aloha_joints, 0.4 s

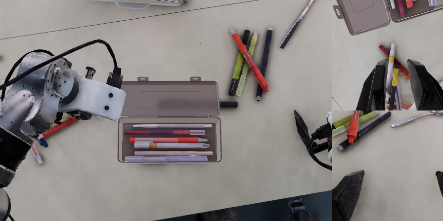R joints 12 -35 -23 0 17 15 37, 275 -320 35, 89 13 -44, 22 -97 15, 82. L joints -81 45 -70 22 -8 13 -84, 321 87 93, -9 -22 -97, -91 41 -1, 24. Camera 142 -15 844, 20 -3 -98, -15 -99 0
[-1.421, 0.779, -1.223, 0.390, -0.143, 0.231, -1.473, 0.29, 0.208, -0.603, -0.409, 0.008, 0.300, 0.266, 0.642, 1.00]

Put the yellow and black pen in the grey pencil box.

[-1.493, 0.770, -1.340, 0.672, 0.016, -0.115, -1.484, 0.30, 0.208, -0.603, -0.409, 0.008, 0.300, 0.266, 0.642, 1.00]
